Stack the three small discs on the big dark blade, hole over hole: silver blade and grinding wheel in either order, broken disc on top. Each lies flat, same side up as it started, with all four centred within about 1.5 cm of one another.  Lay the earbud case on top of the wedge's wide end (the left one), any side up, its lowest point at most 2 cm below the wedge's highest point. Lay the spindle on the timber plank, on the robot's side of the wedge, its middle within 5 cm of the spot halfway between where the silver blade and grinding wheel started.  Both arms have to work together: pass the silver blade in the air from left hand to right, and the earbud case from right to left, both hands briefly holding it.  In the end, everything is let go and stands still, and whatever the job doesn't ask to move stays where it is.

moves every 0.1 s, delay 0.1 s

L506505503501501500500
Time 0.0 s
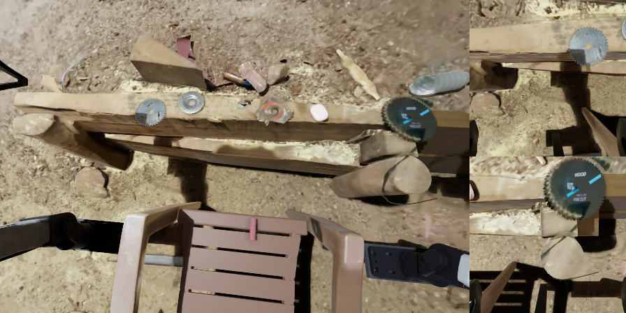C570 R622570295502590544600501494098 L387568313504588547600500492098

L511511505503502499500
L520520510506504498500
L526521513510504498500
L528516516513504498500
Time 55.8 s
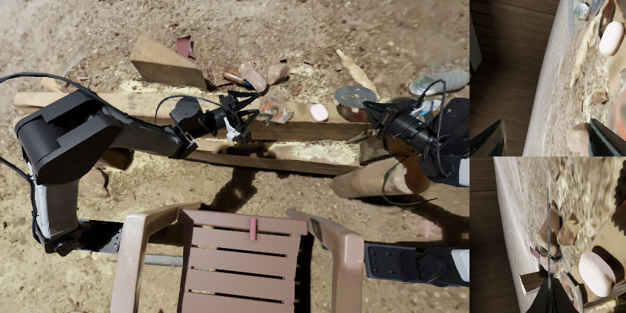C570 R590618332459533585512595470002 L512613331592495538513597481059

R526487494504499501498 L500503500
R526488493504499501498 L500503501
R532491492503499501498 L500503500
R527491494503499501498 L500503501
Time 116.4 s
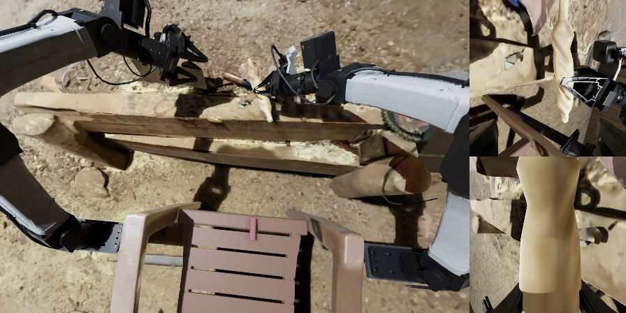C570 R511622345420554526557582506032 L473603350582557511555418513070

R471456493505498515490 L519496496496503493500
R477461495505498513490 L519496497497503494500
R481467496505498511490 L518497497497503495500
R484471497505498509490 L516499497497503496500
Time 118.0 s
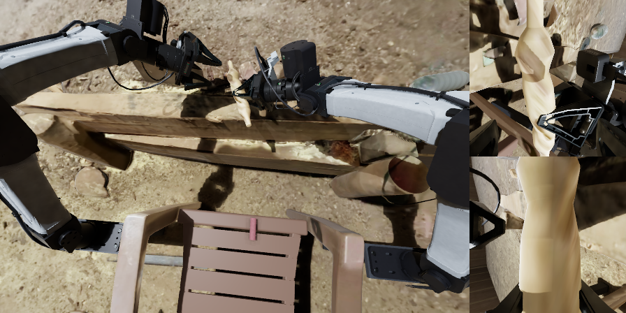C570 R497617339413543524546589503032 L482605350585552507550415516070

R496476506507499504490 L504497498
R498483504506499503490 L503499497
R500489502504499502490 L501500498
R500491501503499501490
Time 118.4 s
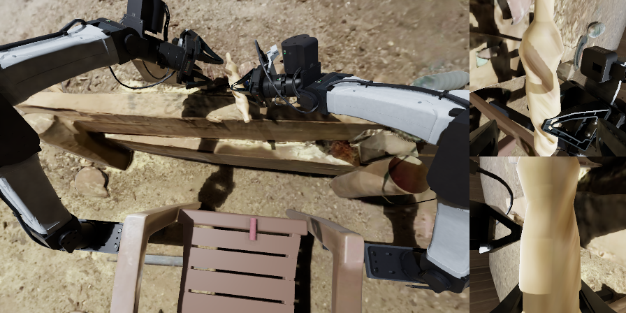C570 R496613341412540526543590507032 L483604350586551506549414515070

R501492500
R501493500
R501494500
R501494500
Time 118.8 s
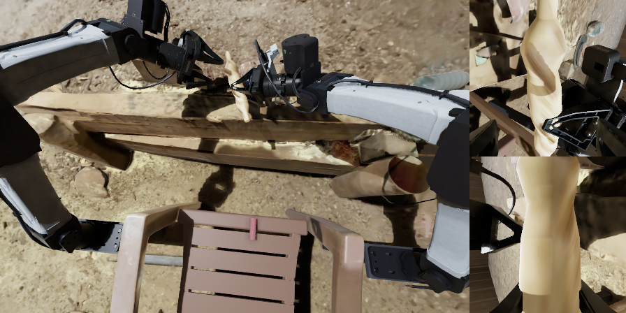C570 R495612341412539526543590509032 L483604349586550506549414515070

R501494499
R500494499
R500494499
R500494499
R500494499
R500495499
R500495499
R500495499
R500496499
R500497499
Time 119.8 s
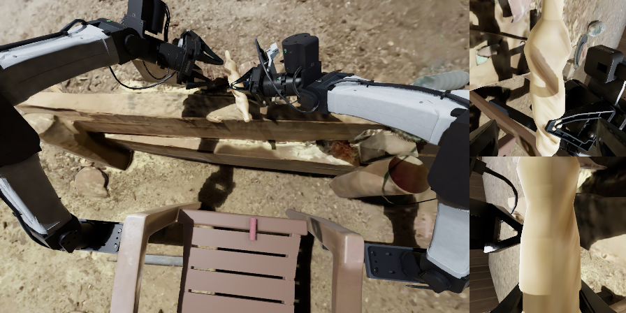C570 R495611341412539526542590510032 L483604349586551506549415516070

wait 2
R500503500
R500503500
R500502500 L504502502
R500503500 L507503503
R500503500 L515506504
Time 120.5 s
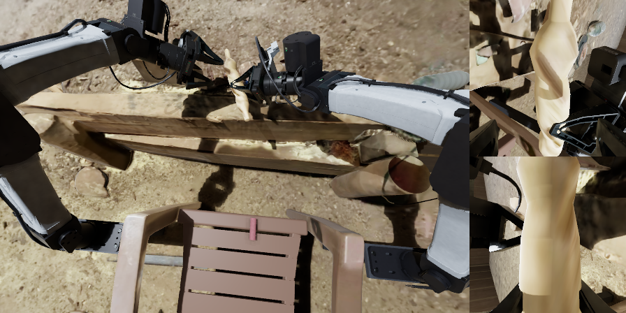C570 R495610341411538526542590510032 L484604350586551506549415516070

R500503500 L521508504
R500503500 L519506503
R500503500 L517506504
R501503500 L513503507503498500500
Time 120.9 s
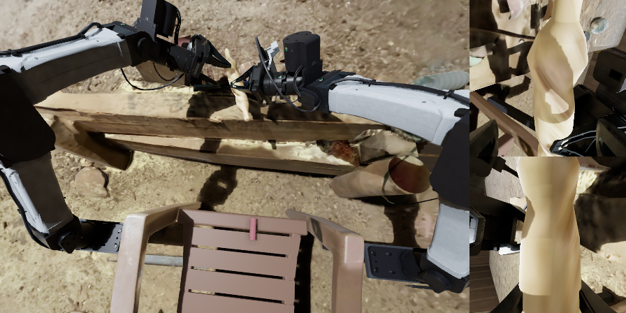C570 R495610341411538526542590510032 L489608349586551502550415518070

R500502500 L512502509504497499500
R500502500 L512501509505497499500
R500502500 L512501508505498499500
R501502500 L512502508505498500500
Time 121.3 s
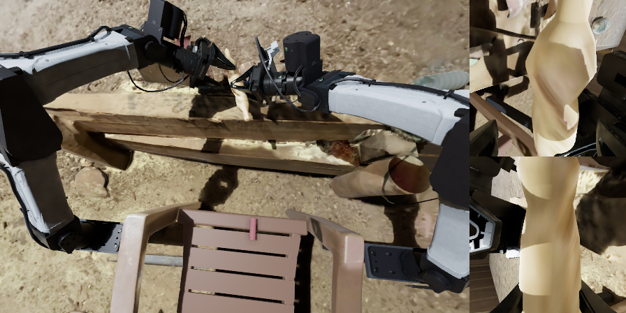C570 R495610341411538526542590510032 L492609349586551502550415519070

R500503500 L511503509505498500500
R500502500 L510501509505498500500
R500503500 L508499508505498499500
R501503500 L506498508505498499500
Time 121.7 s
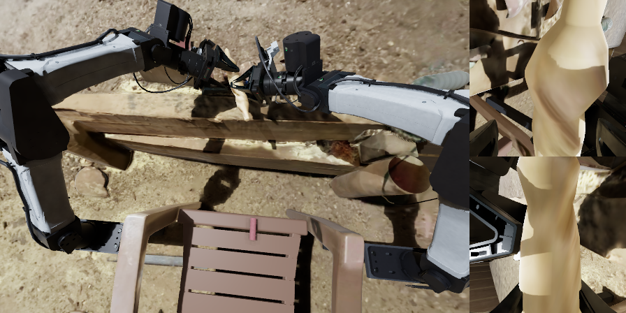C570 R495610341411538526542590510032 L494611349586551502550416519070

R500503500 L505497508505498499500
R500502500 L504497508505498499500
R500502499 L504498507504498500500
R500502500 L504497507505498500500
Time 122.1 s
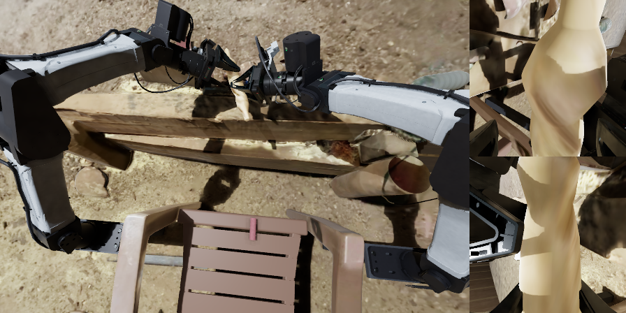C570 R495610341411538526542590510032 L494611350586551502550415518070

R501502500 L503498506504498500500
R501502500 L502498504503499500500
R500502500 L501499503502499500460
R500502499 L500500502501499500460
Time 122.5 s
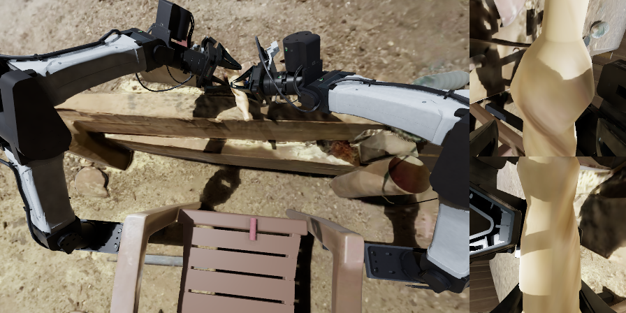C570 R495610341411538526542590510032 L495610351586551505550415516060

R500502499 L500500500500500500470
L497503500499499501485
L497503500499499501486
L498503500499499501486
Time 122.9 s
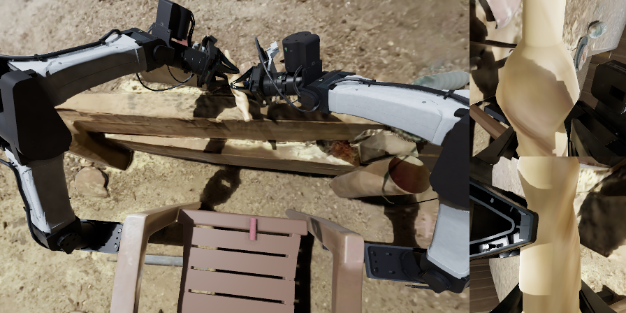C570 R495610341411539526542590510032 L496610351586550505549414515034

L498503500
L498502500
L498502500
L498502499
L498502499
L499502499
L499502499
L499502498
L499502499
L499502499
L499502499
L499502498
L499502499
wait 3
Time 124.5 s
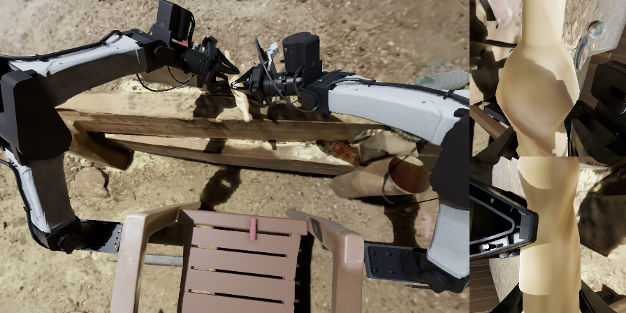C570 R495611341412539526542590509032 L496610351587550505549414515034

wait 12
R500499501500500500534
R500499501500500500534
R507498498500500500522 L501497500
R514499494 L505490501503502496490
